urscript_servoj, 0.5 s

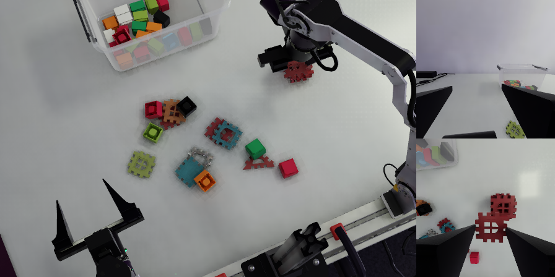R joints 19 107 84 -66 0 25, 331 -181 129, 2 0 -100, -11 -99 0, 52. L joints 4 1 1 -4 1 1, 239 304 196, 100 5 -7, 5 -100 -2, 88. Camera -57 186 1381, 24 -11 -96, -41 -91 0
servoj([0.3264, 1.8606, 1.4670, -1.1459, 0.0068, 0.4325]) # right
rq_move(105) # right
servoj([0.0708, 0.0175, 0.0151, -0.0630, 0.0123, 0.0154]) # left
rq_move(0) # left

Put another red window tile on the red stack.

servoj([0.2246, 1.9448, 1.4727, -1.0749, 0.0079, 0.3490]) # right
rq_move(156) # right
